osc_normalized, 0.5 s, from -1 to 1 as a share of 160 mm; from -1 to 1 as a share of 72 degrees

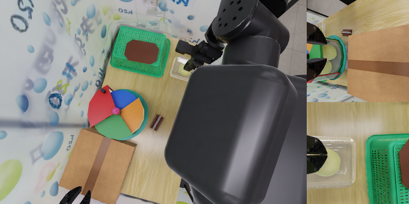R 60 -347 115, 21 -1 -98, -6 -100 0, 0. L 335 296 380, -11 -56 -82, 99 -11 -6, 27. Camera 156 19 973, 4 -15 -99, -97 -25 0

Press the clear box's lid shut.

[0.001, 0.039, -0.051, 0.002, 0.000, 0.001, 1.00, 0.000, 0.000, 0.000, 0.000, 0.000, 0.000, 0.47]
